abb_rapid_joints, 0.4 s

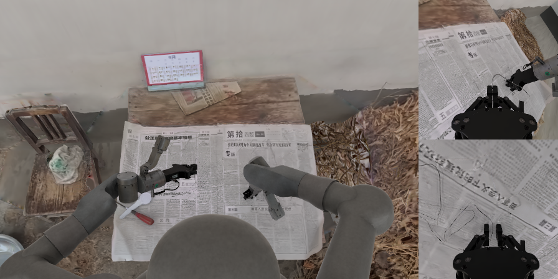R joints 73 26 -114 -74 -65 -52 26, 412 -146 14, -1 0 -100, -55 84 0, 13. L joints -32 55 59 -100 -87 22 -4, 457 77 175, 48 -73 -48, -50 -68 54, 1. Camera 19 -3 1293, 44 2 -90, 3 -100 -1
T_ROB_R: MoveAbsJ [73.2,26.2,-113.8,-74.1,-64.7,-52.4,26.4], vmax, fine, tool0;
T_ROB_R: g_MoveTo 12.5;
T_ROB_L: MoveAbsJ [-32.2,54.5,59.5,-100.3,-87.3,22.3,-4.3], vmax, fine, tool0;
T_ROB_L: g_MoveTo 0.8;

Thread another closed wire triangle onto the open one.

T_ROB_R: MoveAbsJ [72.6,25.9,-114.0,-73.8,-65.9,-51.7,26.1], vmax, fine, tool0;
T_ROB_R: g_MoveTo 0.0;
T_ROB_L: g_MoveTo 0.0;
